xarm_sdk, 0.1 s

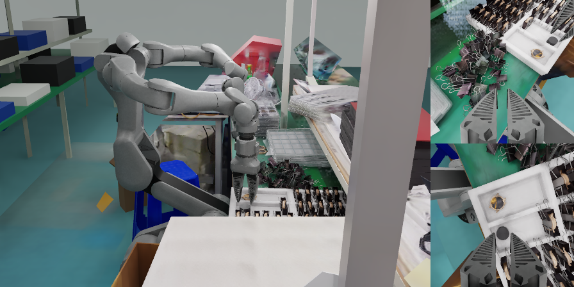R 490 -295 63, 1 0 -100, 95 -31 1, 41. L 503 21 80, 26 -27 -93, -72 -69 -1, 27. Camera 527 -1768 816, -9 93 -34, 99 10 0
right.set_servo_cartesian([490.0, -294.5, 63.1, 179.7, -0.3, 72.0])
right.set_gripper_position(292)
left.set_servo_cartesian([503.5, 21.0, 80.2, -179.6, -21.9, -46.5])
left.set_gripper_position(191)

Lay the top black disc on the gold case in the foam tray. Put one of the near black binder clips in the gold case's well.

right.set_servo_cartesian([488.7, -296.6, 61.9, 179.9, -0.2, 71.8])
right.set_gripper_position(302)
left.set_servo_cartesian([503.0, 20.7, 80.6, -179.7, -21.8, -46.6])
left.set_gripper_position(200)
